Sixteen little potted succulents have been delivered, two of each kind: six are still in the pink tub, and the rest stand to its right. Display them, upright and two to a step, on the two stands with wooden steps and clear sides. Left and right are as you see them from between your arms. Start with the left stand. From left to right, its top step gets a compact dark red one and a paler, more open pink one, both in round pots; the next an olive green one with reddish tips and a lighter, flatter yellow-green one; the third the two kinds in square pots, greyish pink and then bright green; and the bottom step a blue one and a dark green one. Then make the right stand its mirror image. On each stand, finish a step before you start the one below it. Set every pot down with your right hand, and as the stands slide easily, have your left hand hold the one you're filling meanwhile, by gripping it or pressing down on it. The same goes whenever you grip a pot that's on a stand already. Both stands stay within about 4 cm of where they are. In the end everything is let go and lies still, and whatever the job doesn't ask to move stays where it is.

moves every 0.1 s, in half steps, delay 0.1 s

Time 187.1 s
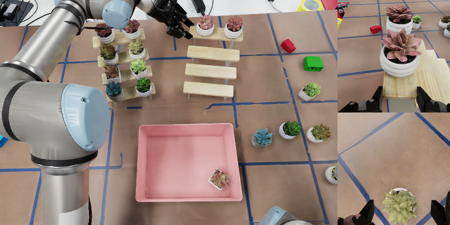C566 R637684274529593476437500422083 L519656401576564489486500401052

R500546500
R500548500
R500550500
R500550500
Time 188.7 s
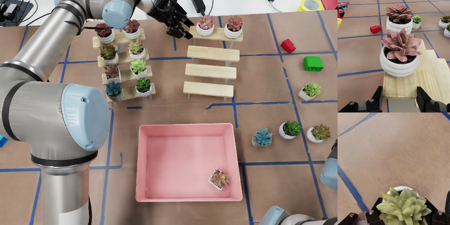C566 R637697274530592476437500422060 L519656401576564489486500401052

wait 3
R498474501
R498450501
R485408501
R475372506
R439362507
R408360509
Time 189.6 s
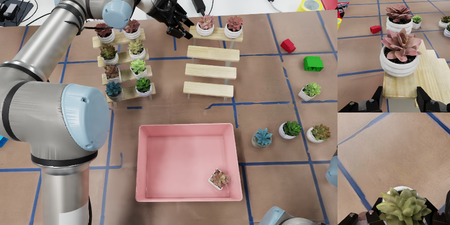C566 R636689274529593476437499422060 L519656401576564489486500401052

R416394508
R436428504
R461458502
R479476501
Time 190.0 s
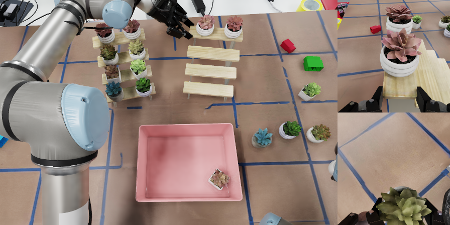C566 R627676275529592476437500422060 L519656401576564489486500401052

R490486501
R496492501
R499494503
hold
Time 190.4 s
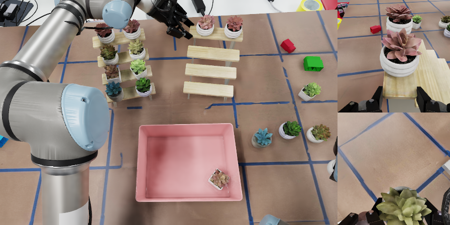C566 R625674275529593476437500422060 L519656401576564489486500401052

hold
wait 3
R501502504501498502490
R500498519501492502490
R497492543501480504490
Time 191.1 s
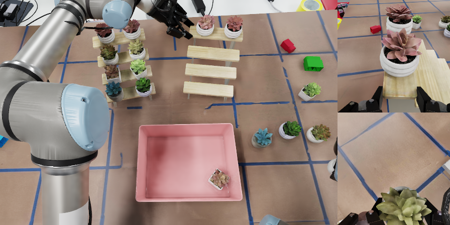C566 R625673275529593476438500422060 L519656401576564489486500401052

R491484575502466506490
R482476607502450508490
R472470640501434510490
R459464669502420512490
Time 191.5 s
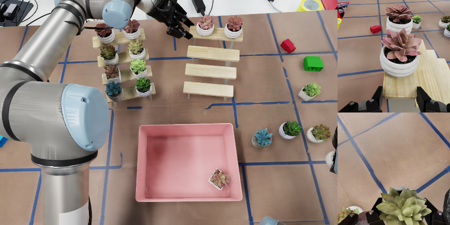C566 R624672283530593481448499415060 L519656401576564489486500401052

R441462694502408512490
R421460715502396512490
R397458732503388510490
R412468680502412508490
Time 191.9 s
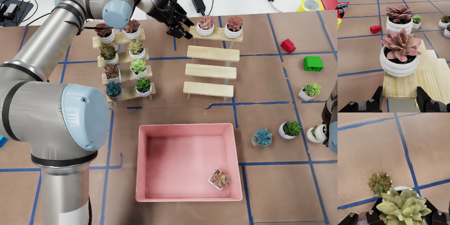C566 R618667305530595493482498402060 L519656401576564489486500401052

R393470687502406506490
R369470692502400506490
R339470709503388503490
R363476667503410503490
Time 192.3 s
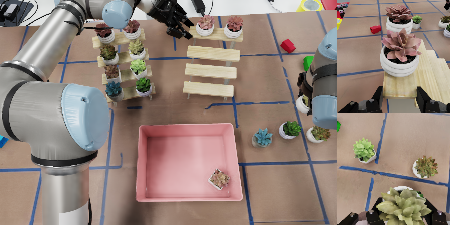C566 R605663329528596506523499403060 L519656401576564489486500401052

R340478668504404501490
R319480667506400500490
R289480672506390498490
R327486635506412498490
